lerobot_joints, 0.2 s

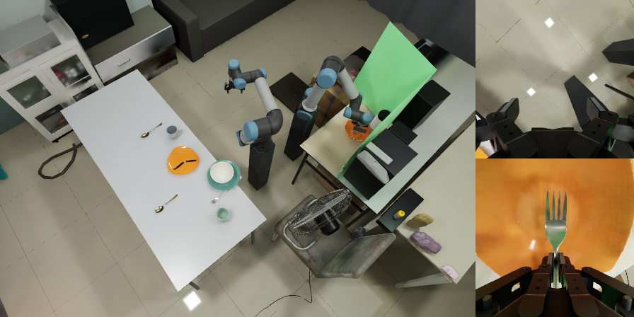R joints -153 -98 -131 -42 -246 87, -379 -405 72, 21 -36 -91, 87 49 1, 6. L joints -203 -116 115 -90 -91 18, 336 249 318, 1 -2 -100, -65 -76 1, 85. Camera -797 1162 2086, 35 -29 -89, -64 -77 -1
{"right_j1.pos": -153.1, "right_j2.pos": -98.2, "right_j3.pos": -131.5, "right_j4.pos": -41.9, "right_j5.pos": -245.6, "right_j6.pos": 87.3, "right_grip.pos": 7, "left_j1.pos": -202.9, "left_j2.pos": -116.1, "left_j3.pos": 115.5, "left_j4.pos": -90.2, "left_j5.pos": -90.9, "left_j6.pos": 17.7, "left_grip.pos": 100}

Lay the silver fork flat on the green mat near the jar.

{"right_j1.pos": -153.1, "right_j2.pos": -96.1, "right_j3.pos": -130.5, "right_j4.pos": -44.6, "right_j5.pos": -245.6, "right_j6.pos": 87.4, "right_grip.pos": 0, "left_j1.pos": -202.9, "left_j2.pos": -116.1, "left_j3.pos": 115.5, "left_j4.pos": -90.2, "left_j5.pos": -90.9, "left_j6.pos": 17.7, "left_grip.pos": 100}
